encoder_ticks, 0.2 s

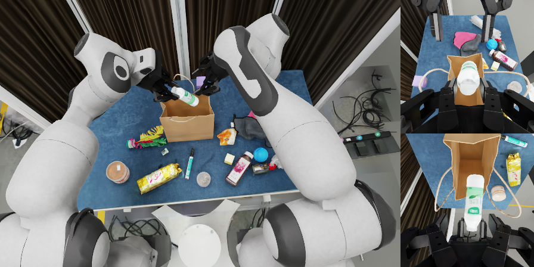R joints 10 -4 -3 -116 43 112 34, 530 -38 404, 1 64 -76, -100 -2 -4, 61. L joints -15 -6 7 -120 -42 115 54, 519 42 378, 1 -63 -78, -100 -1 0, 34. Camera 54 -29 1165, 36 -1 -93, -6 -100 -1
2166,1998,2019,724,2539,3325,2433,61,1873,1985,2124,679,1568,3356,2664,34

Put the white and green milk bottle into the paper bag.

2145,1931,2006,618,2441,3317,2330,83,1865,1988,2110,711,1640,3347,2740,0
